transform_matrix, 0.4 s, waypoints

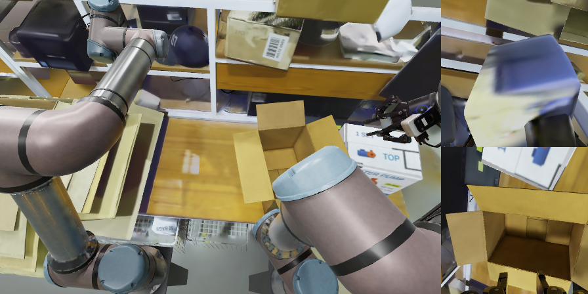R 421 -419 488, 17 49 -85, -93 -19 -30, 33. L 767 420 440, 45 17 -88, -22 97 7, 87. Camera -17 3 1090, 49 3 -87, 8 -100 1
right matrix: 0.313 -0.934 0.171 0.421 -0.848 -0.194 0.493 -0.419 -0.427 -0.299 -0.853 0.488; gripper: 0.033
left matrix: -0.864 -0.224 0.451 0.767 -0.165 0.972 0.168 0.420 -0.476 0.071 -0.877 0.440; gripper: 0.087

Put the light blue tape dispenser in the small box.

right matrix: 0.317 -0.934 0.164 0.421 -0.846 -0.200 0.495 -0.419 -0.430 -0.295 -0.853 0.488; gripper: 0.032
left matrix: -0.898 -0.225 0.377 0.770 -0.178 0.972 0.157 0.422 -0.402 0.074 -0.913 0.440; gripper: 0.088
